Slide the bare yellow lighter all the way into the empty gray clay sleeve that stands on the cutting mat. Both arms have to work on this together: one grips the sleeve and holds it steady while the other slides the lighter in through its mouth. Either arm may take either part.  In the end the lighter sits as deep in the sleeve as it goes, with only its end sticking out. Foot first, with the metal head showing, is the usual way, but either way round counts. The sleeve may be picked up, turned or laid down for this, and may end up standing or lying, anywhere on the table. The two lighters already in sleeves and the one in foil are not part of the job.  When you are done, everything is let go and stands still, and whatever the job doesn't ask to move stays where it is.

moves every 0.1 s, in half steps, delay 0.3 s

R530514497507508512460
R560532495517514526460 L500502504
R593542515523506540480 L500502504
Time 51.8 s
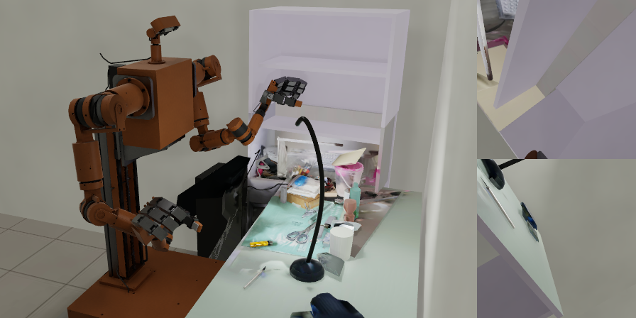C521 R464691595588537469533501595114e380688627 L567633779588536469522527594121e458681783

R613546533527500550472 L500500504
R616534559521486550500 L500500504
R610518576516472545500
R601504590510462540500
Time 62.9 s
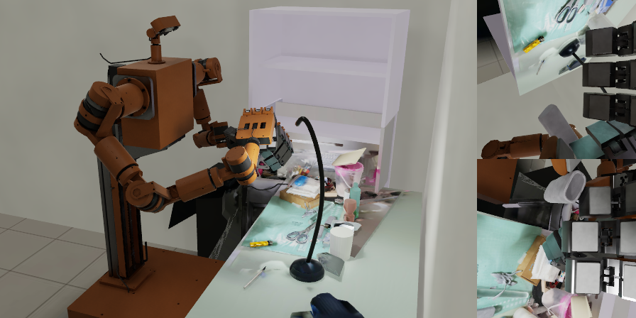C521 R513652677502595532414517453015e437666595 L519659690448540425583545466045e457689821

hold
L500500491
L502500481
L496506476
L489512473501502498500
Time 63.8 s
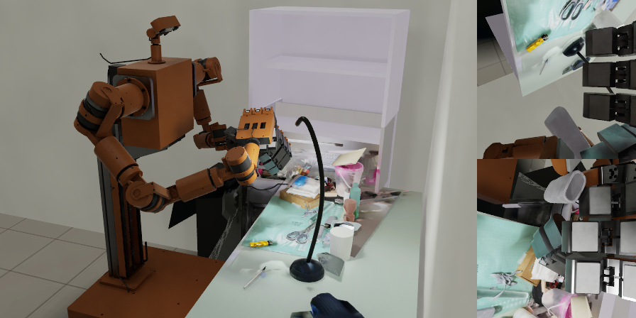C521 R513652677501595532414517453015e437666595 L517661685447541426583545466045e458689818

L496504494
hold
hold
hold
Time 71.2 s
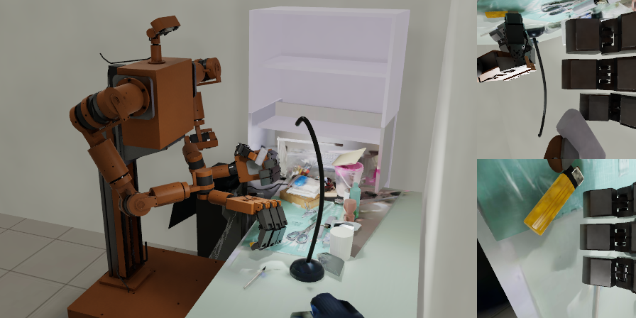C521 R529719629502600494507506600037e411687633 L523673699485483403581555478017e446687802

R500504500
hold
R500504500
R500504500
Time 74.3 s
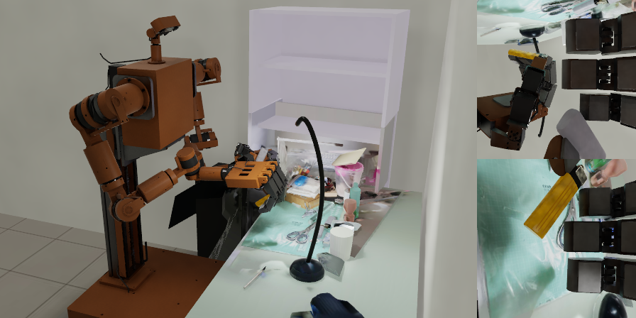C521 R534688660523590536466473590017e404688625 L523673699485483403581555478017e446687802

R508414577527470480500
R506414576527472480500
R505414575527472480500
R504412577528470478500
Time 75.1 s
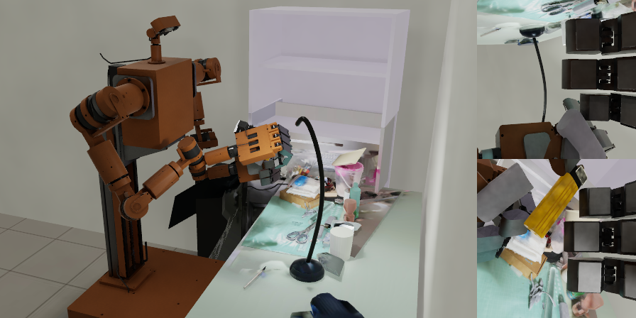C521 R536650693521556580422460548017e414685622 L523673699485483403581555478017e446687802

R498492523e513496506
R500498504
hold
hold
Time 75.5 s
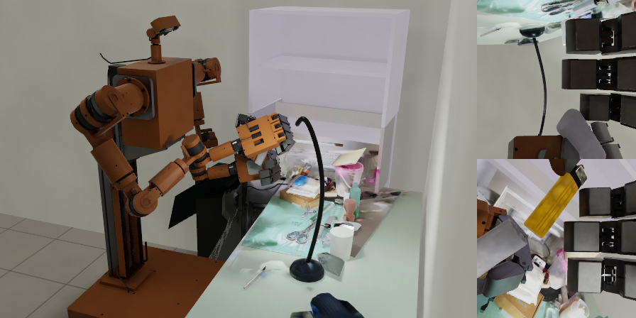C521 R536643704516547587415462537017e419684625 L523673699485483403581555478017e446687802

hold
R497508501497504501500
R494516504496506500500
R496516500
R496512498
R496508498
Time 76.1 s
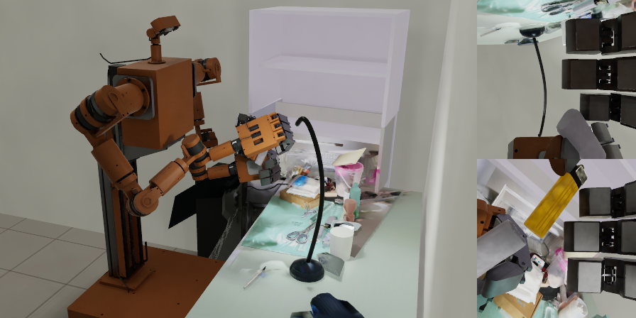C521 R536643704518548586416462539017e419684625 L523673699485483403581555478017e446687802

R495504502
R495500506e489504515
R496500509e488504516
R496500505507502503500
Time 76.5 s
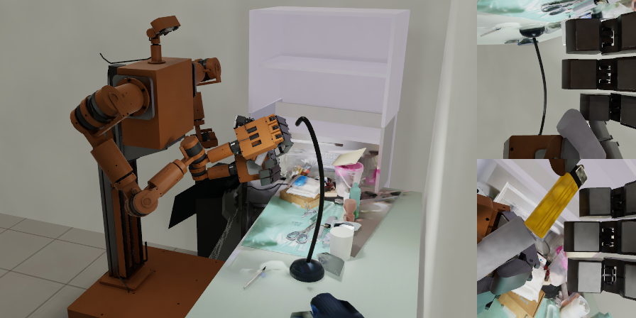C521 R535645704519549585416463540017e418684626 L523673699485483403581555478017e446687802

R499500497514504504500
R502500486522510506500
R506502478528516506500
R506504478530516507500
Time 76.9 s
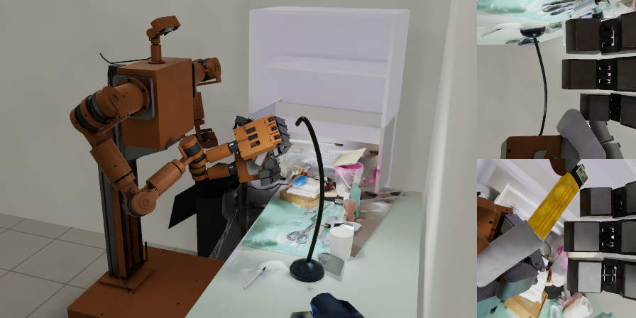C521 R534646705519548586417461540017e416685628 L523673699484483403581555477017e446687802

R503504479529514509500
R501506483523510507500
R500508487519508507500
R501506494509506504500
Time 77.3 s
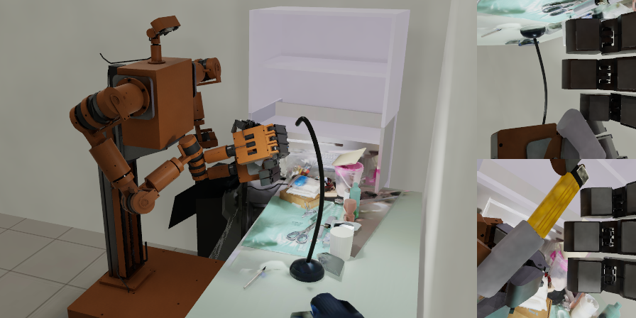C521 R535645701526528592423448538017e412686636 L523673699484483403581555477017e446687802

hold
hold
hold
hold
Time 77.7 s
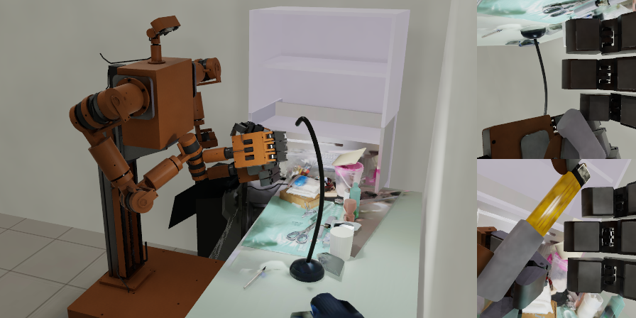C521 R535646698530518594427442535017e410686641 L523673699484483403580555478017e446687802

R499496502497498496500
R500492504494496493500
R506490507485492504500
R510488511477490516500
R508492515475486521500
R509498519472486522500e541490479
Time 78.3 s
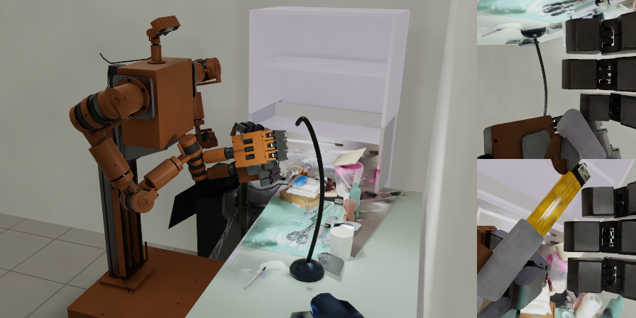C521 R535646699529523593426444537017e411686640 L523673699484483403580555477017e446687802

R505498518479488517500e548488474
R504502511484490515500
R501510507491496509500
R497514507
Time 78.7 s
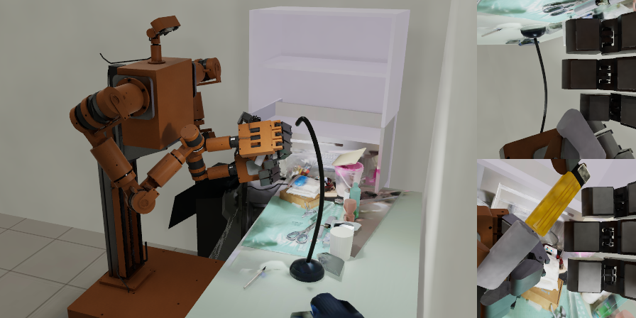C521 R537646702516546587431442543017e416684638 L523673699484483403580555477017e446687802

R497510505
R499506502e507498486
Re509498485
hold
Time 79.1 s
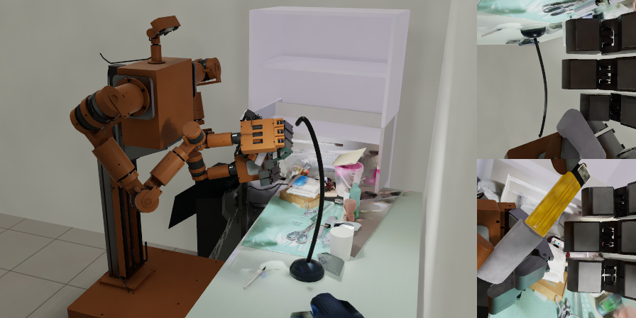C521 R537648703511552585433441545017e420683636 L523673699484483403580555477017e446687802

hold
hold
R499498506502498501500
R501494512
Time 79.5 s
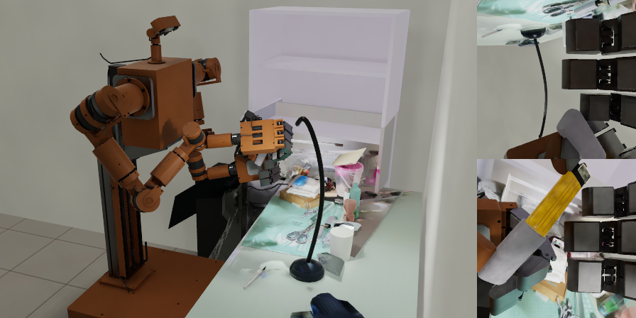C521 R537649704511552585433441545017e420683635 L523673699484483403580555477017e446687802

R502498510
R501500507501498498500
R502502505e510498489
R503504504e511496490
R501508498
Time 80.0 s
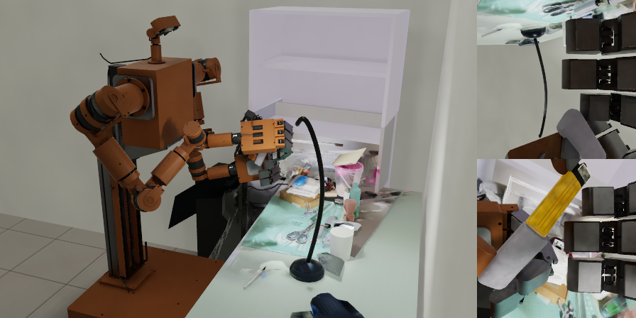C521 R537648705510551585433440544017e421683635 L523673699484483403580555477017e446687802

R497512496
R497508496
hold
hold
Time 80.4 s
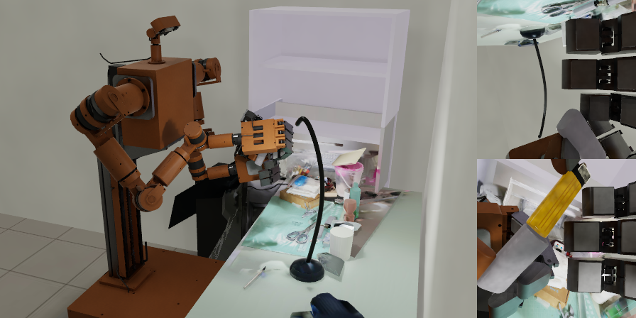C521 R538649706509550586432440543017e422683634 L523673699485483403580555478017e446687802

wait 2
R503500499
R504500497
R504500497
R503502499
R503502499
R501502498
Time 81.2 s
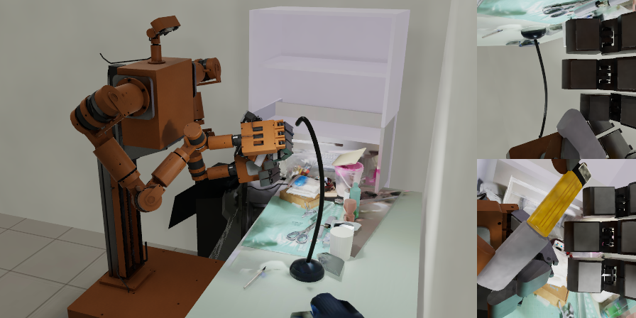C521 R538649706510551585432441543017e422683633 L523674699484483403580555478017e446687802

R499504497
R498504499e509498491
Re511496492
hold
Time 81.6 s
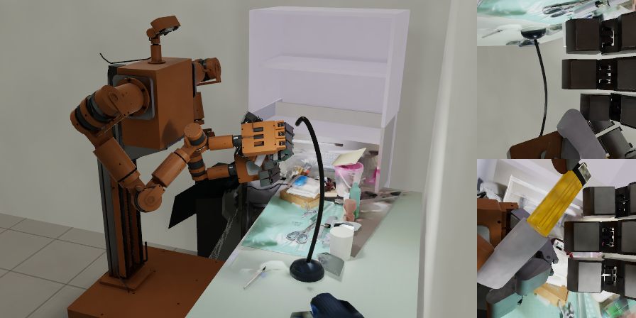C521 R538650706509551586432441543017e422683633 L523674699484483403580555478017e446687802

hold
hold
R499496502503502499500
R498492504505504498500
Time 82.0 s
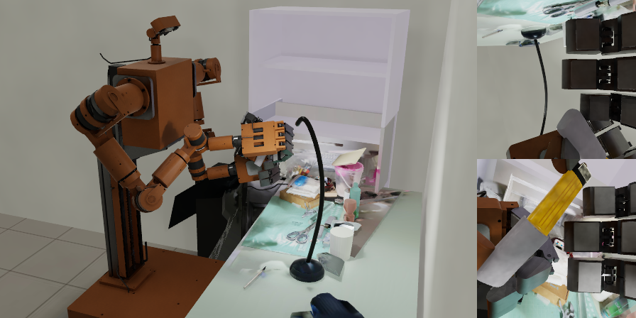C521 R538650705510551586432441543017e422683632 L523674699484483403580555478017e446687802

R499494502511506496500
R498494499516508494500
R497498496516508494500
R498498495517508492500e489504508
R496498494517508492500e493502506
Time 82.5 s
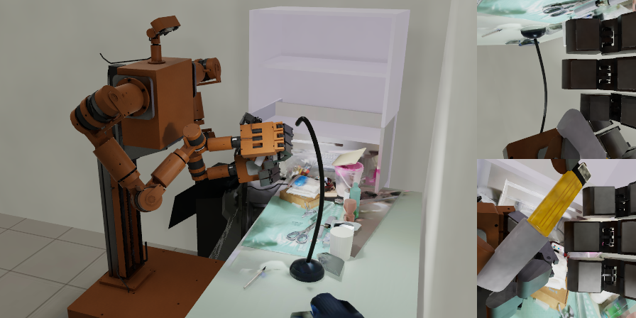C521 R538649705514545588432439542017e421683634 L523673699484483403580555477017e446687802

R496498494516508494500
R499500497508504497500
hold
hold
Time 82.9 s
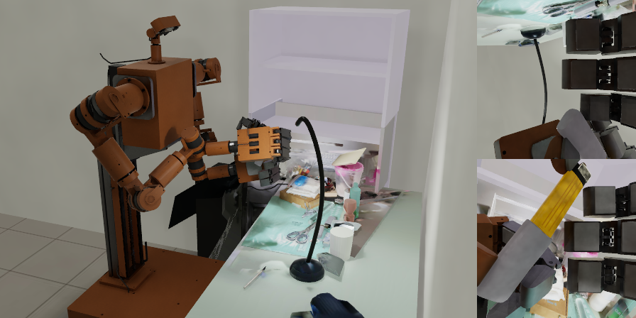C521 R537649704521532592431438537017e418684636 L523673699484483403580555478017e446687802

hold
R501492498503496499500
R504488495504494500500
R504492495508490502500
R502492496514488502500
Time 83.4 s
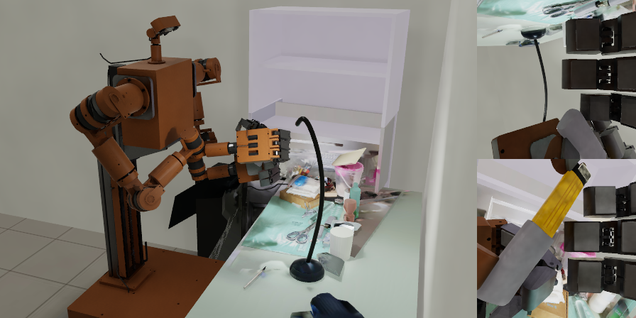C521 R537649704522530593431437536017e418684637 L523673699484483403580555478017e446687802

R502498496516488503500
R502504496515488501500
R497508496513490500500
R494508499512494499500
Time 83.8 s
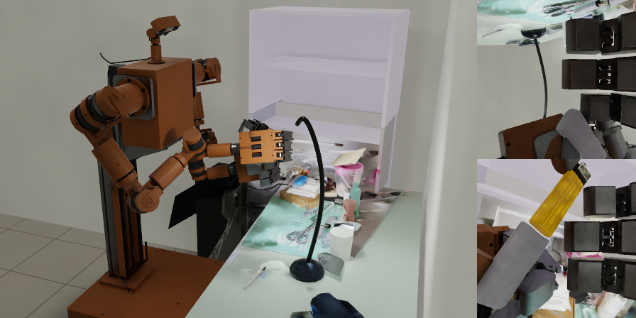C521 R538648703516525596430434529017e418684634 L523673699484483403580555477017e446687802

R495504502512498497500
R493500506511498496500e497502496
R496498505e503500495
hold
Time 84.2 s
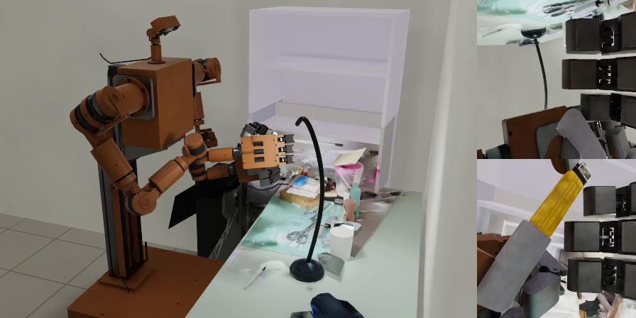C521 R537648702509513599428432515017e417685630 L523673699484483403580555477017e446687802

hold
hold
R498500499497502496500
R498500499497504492500
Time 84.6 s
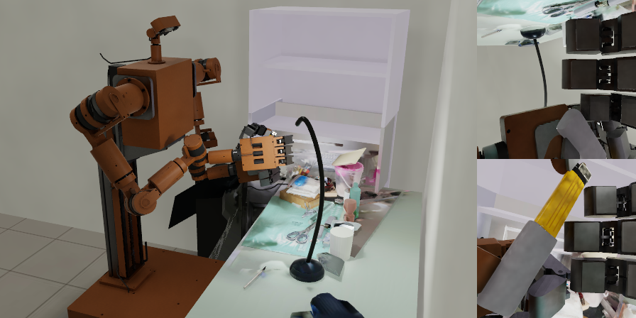C521 R536648703508509599427433512017e416685630 L523673699485483403580555478017e446687802

R496500498495506491500
R496502500494504493500
R496502498496500494500
R497504496496500494500
R495502497
